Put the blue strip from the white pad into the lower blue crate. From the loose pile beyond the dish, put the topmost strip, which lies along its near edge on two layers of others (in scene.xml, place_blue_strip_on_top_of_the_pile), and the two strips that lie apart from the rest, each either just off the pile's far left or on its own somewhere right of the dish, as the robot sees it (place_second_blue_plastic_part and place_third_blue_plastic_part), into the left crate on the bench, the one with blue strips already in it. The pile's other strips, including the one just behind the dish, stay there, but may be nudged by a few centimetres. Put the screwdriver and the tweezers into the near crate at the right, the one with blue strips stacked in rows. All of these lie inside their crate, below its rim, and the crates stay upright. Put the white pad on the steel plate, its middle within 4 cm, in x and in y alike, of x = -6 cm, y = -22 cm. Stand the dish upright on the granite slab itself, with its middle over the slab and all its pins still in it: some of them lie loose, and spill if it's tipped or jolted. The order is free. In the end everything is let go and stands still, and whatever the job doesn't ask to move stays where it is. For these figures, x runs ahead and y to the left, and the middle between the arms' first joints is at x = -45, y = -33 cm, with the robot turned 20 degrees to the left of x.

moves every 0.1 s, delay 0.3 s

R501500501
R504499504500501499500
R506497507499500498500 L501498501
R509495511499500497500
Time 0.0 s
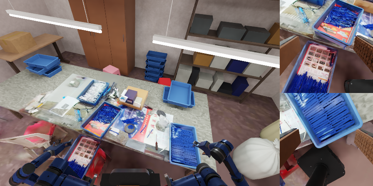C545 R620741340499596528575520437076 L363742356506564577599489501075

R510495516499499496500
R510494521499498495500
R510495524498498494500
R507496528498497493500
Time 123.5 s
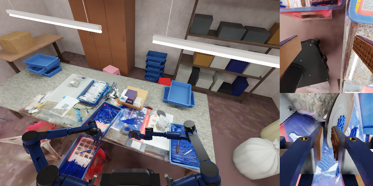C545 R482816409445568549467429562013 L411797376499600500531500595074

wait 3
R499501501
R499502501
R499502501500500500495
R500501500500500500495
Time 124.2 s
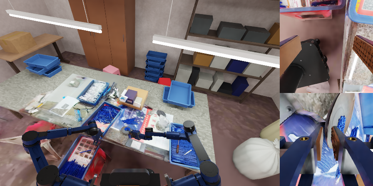C545 R481817409445568549467429562013 L411797376499600500531500595074

R500500500500500500495
R500500500500500500495
R500500500500500500495
hold
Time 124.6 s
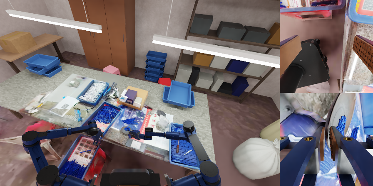C545 R481817410445568548467429562006 L411797376499600500531500595074

hold
hold
R500499500500500500507
R500498500
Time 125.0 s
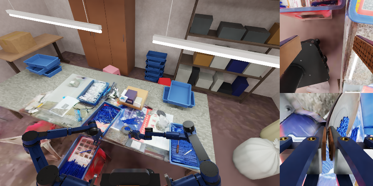C545 R481817410445568548467429562003 L411797376499600500531500595074

R500497500502500499500
R500496500504500499500
R499495500506499498500
R500495499508499496500
R500495499509498496500
R499495499510496496500
R500497500510495496500
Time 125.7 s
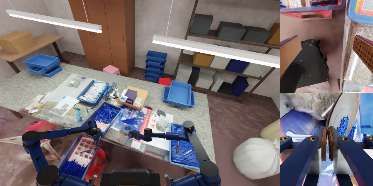C545 R482816410447566553464426557003 L411797376499600500531500595074

R500497500510495496500
R501497501509495497500
R501498501509494498500
R502499501507495498500
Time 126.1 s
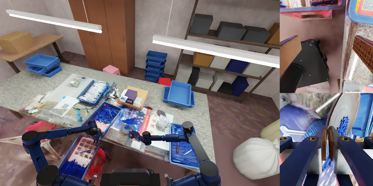C545 R482814410448561560457421543003 L411797376499600500531500595074

R501500500505496498500
R501499501502498499500
hold
hold
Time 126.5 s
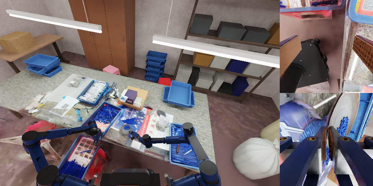C545 R481813410445555562451418530003 L411797376499600500531500595074

hold
hold
R499499494500499500500
R498498488500498499500
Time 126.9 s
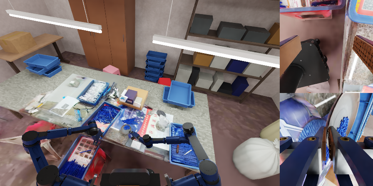C545 R481813410444555562450418528003 L411797376499600500531500595074

R498499487499497499500
R498499487499497499500
R498500487500497498500
R497500486
R499500493
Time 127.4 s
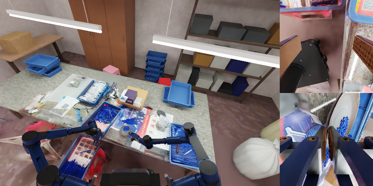C545 R480812405443556560449418527003 L411797376499600500531500595074

R499500493499498499500
R498500490
R498500492500499500500
R498500492499498500500
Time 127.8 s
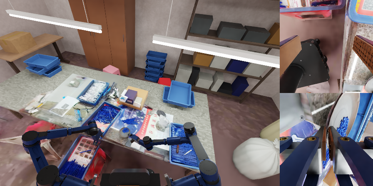C545 R480812401442557558446419525003 L411797376499600500531500595074

R499500492499498499500
R499500492
R499500495
R499501495500499499500
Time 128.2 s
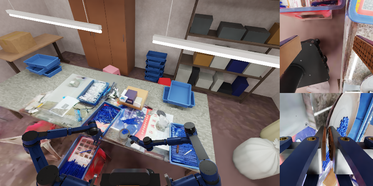C545 R479812397441558556445420524003 L411797376499600500531500595074

R499501494
R498500494500498500500
R498500495
R500501496
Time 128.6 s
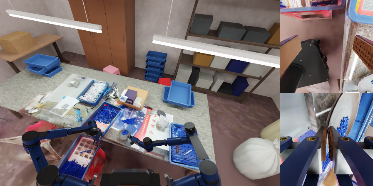C545 R479812395441558556444421524003 L411797376499600500531500595074

R500502497499499499500
R499503497
R499502498
R500503498
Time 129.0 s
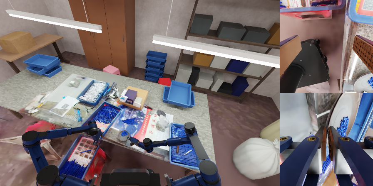C545 R478813392440559554443421523003 L411797376499600500531500595074

R500503498
R499502498
R500502499500499500500
R500502498
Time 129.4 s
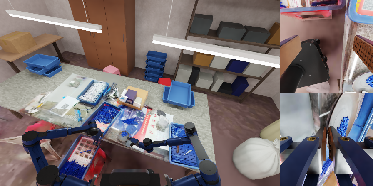C545 R478814392440560553442422523003 L411797376499600500531500595074

R500502499
hold
R500501500
R500502500
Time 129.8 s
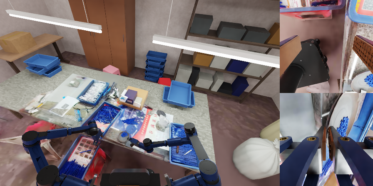C545 R478814391440560553442422522003 L411797376499600500531500595074

R500503500
R500502499
R500502499
R500503500
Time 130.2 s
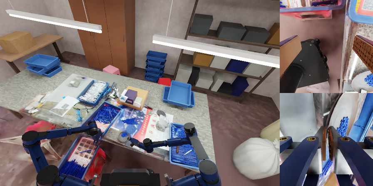C545 R478815391440560553442422522003 L411797376499600500531500595074

R500502500
hold
R500501500500500499514
R500501500500500499505
